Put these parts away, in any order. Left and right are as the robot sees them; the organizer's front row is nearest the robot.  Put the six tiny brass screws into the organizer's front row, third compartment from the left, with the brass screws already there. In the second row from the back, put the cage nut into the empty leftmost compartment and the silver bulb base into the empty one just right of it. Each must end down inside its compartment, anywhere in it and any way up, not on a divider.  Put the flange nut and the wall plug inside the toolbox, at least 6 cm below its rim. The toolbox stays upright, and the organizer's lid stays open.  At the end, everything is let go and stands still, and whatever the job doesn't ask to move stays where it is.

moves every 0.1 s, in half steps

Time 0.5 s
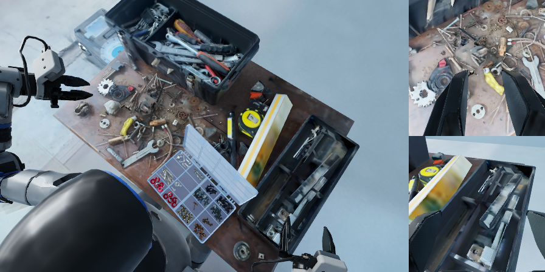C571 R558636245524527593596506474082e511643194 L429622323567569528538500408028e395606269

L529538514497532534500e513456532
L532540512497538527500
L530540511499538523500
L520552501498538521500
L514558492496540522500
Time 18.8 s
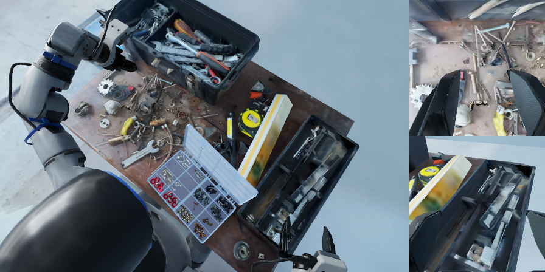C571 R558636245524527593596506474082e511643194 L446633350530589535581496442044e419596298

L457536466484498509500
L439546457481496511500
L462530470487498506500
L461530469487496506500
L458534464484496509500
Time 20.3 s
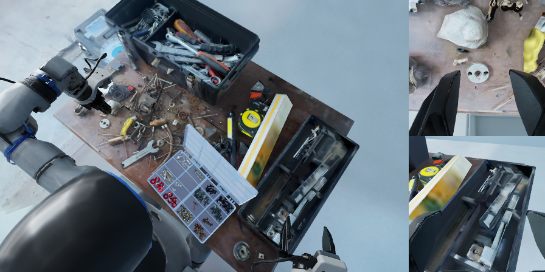C571 R558636245524527593596506474082e511643194 L421656325506600504587497450044e409595289

L472530473490492510500
L476528480491492509500
L480526485493494507500
L484522487492494506500
L483518490495494506500
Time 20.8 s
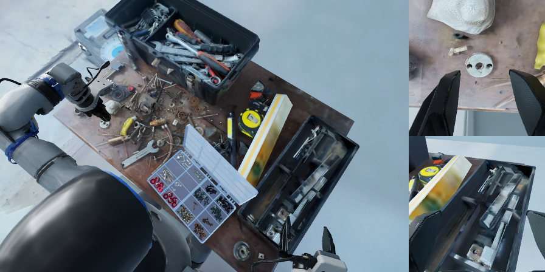C571 R558636245524527593596506474082e511643194 L419662321502600498588498452044e409596289

L484516491496494505500
L484512491496494505500
L485512493496494505500
L485512493496494505500
L484512491496494505500
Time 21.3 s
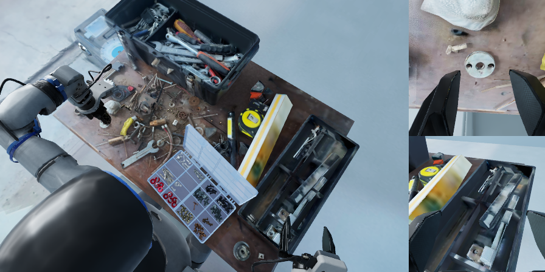C571 R558636245524527593596506474082e511643194 L418664320500600496588498453044e409597290

L485508493498496504500
L488504496
L486502498
L486502498
L488502496
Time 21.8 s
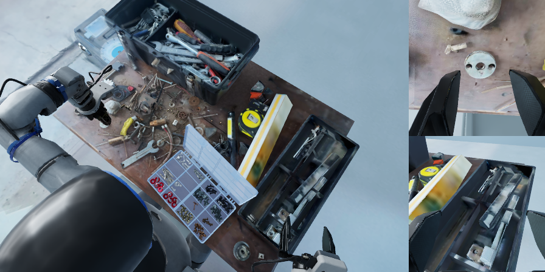C571 R558636245524527593596506474082e511643194 L418665320499600495588498453044e409597290

L488500496
L490500500
L494498502
L497498502
hold
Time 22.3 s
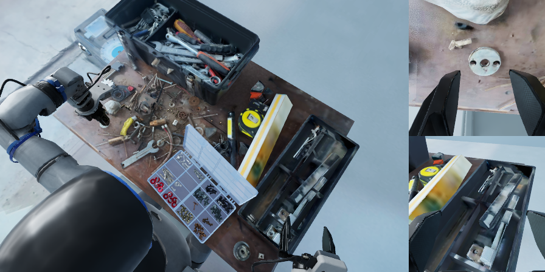C571 R558636245524527593596506474082e511643194 L416666319498600495589499454044e409597290

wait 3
L500504500
L500508500
L500508500
L504512499
L505514497
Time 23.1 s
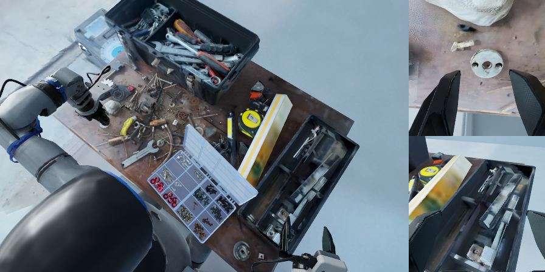C571 R558636245524527593596506474082e511643194 L416666320498600495589500455044e409597290

L503512498
L503512498
L503514498
L500514497
L500512497
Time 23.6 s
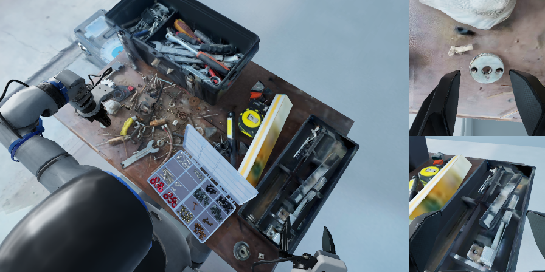C571 R558636245524527593596506474082e511643194 L416668320498600495589500455044e410598291

L502510499
L503508498
L502508496
L502508496
L502508496
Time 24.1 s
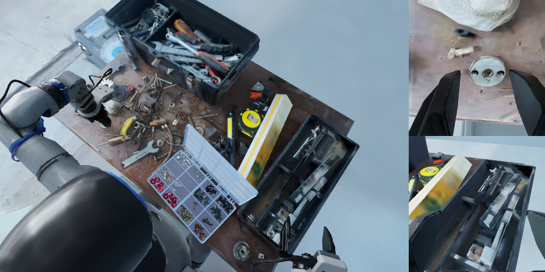C571 R558636245524527593596506474082e511643194 L416669320498600496589500455044e410599291

L502508496
L502510496
L503510498
L503510498
L500500500500500500500
